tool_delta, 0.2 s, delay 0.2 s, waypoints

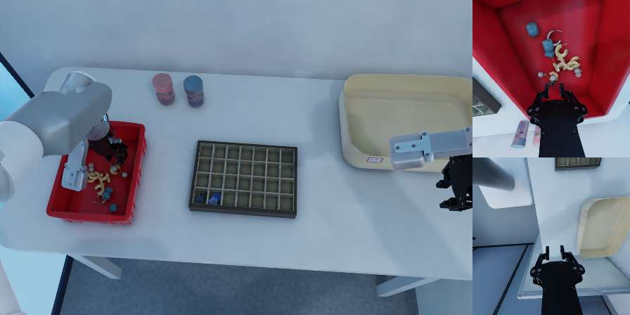R 353 593 231, 0 100 0, 7 0 100, 29. L -296 827 413, 0 100 1, -97 -1 25, 26. Camera 862, 0 89 45, 100 0 0

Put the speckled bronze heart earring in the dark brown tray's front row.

R501500501500500501501 L501498518501501502499
